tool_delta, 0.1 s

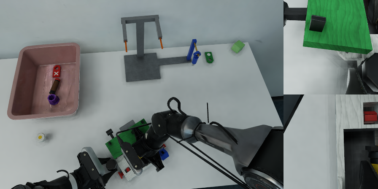R -6 683 115, -32 92 -22, -57 0 82, 20. L -101 676 85, 64 65 42, 55 0 -84, 35. Camera 703, 0 89 45, 100 0 0

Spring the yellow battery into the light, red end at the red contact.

R497500499500499500485 L500500500500500500486
